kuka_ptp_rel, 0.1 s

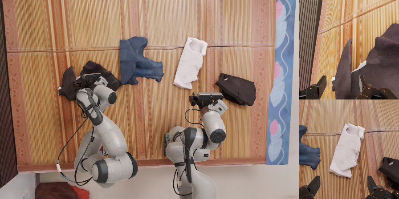R joints -3 -63 -9 -163 -6 127 -6, 346 -350 386, 45 -2 -89, 0 -100 2, 89. L joints 69 -35 -80 -164 38 159 -47, 389 391 148, 22 71 -67, 9 -70 -71, 66. Camera 460 -15 1603, -12 -4 -99, 1 -100 4

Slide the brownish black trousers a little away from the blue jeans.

L: PTP_REL {A1 2.66, A2 -1.05, A3 -2.93, A4 0.67, A5 0.34, A6 0.30, A7 -1.16}
L: GRIP(66.3)
